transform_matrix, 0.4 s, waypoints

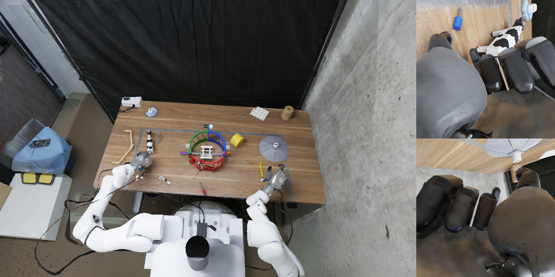R 435 -392 145, 65 -15 -75, -16 93 -33, 38, tips -75 -139 230, -71 -186 231, -31 -138 134, -12 -143 127, 7 -146 125. L 489 442 43, 54 54 -64, 71 -70 0, 35, tips -54 148 220, -53 193 221, -18 147 127, 0 153 117, 17 159 112. Camera -125 -11 1378, 51 2 -86, 5 -100 1
right matrix: -0.745 -0.155 0.649 0.435 -0.327 0.933 -0.152 -0.392 -0.582 -0.325 -0.746 0.145; gripper: 0.038; thumb: -0.075 -0.139 0.230; index: -0.071 -0.186 0.231; middle: -0.031 -0.138 0.134; ring: -0.012 -0.143 0.127; little: 0.007 -0.146 0.125
left matrix: 0.450 0.713 0.538 0.489 0.462 -0.701 0.543 0.442 0.764 0.004 -0.645 0.043; gripper: 0.035; thumb: -0.054 0.148 0.220; index: -0.053 0.193 0.221; middle: -0.018 0.147 0.127; ring: 0.000 0.153 0.117; little: 0.017 0.159 0.112

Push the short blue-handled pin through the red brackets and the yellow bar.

right matrix: -0.790 -0.161 0.592 0.425 -0.198 0.980 0.002 -0.343 -0.580 -0.116 -0.806 0.123; gripper: 0.041
left matrix: 0.450 0.713 0.537 0.489 0.462 -0.701 0.544 0.442 0.764 0.003 -0.645 0.043; gripper: 0.037; thumb: -0.054 0.149 0.220
